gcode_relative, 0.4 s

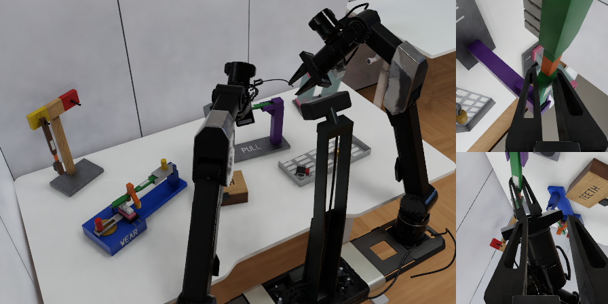R 341 -154 256, 37 50 -78, -92 6 -40, 34. L 431 -50 167, 57 -50 -65, 69 -14 71, 15. Camera -504 504 922, 68 -36 -65, -48 -88 -1

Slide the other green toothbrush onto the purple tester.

T1 G91 G1 X0.0 Y0.0 Z0.0 A0.0 B0.0 C0.0 S35.1
T2 G91 G1 X-0.8 Y-6.2 Z-1.8 A-1.0 B0.5 C0.1 S0.0
